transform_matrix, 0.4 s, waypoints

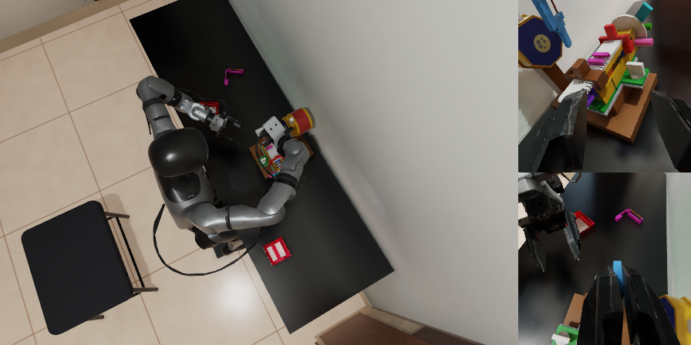R 305 72 247, -15 86 -48, 95 27 17, 6. L 224 118 149, 58 -77 -25, -80 -50 -34, 49. Camera 87 -322 1257, 12 25 -96, 90 -44 0
right matrix: -0.279 0.948 -0.154 0.305 0.431 0.267 0.862 0.072 0.858 0.174 -0.483 0.247; gripper: 0.006
left matrix: -0.141 -0.799 0.585 0.224 -0.396 -0.496 -0.773 0.118 0.907 -0.340 -0.247 0.149; gripper: 0.049

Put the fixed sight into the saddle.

right matrix: -0.094 0.992 -0.081 0.316 0.422 0.113 0.900 0.077 0.902 0.051 -0.429 0.245; gripper: 0.000
left matrix: -0.140 -0.799 0.585 0.224 -0.397 -0.496 -0.773 0.118 0.907 -0.340 -0.248 0.149; gripper: 0.050
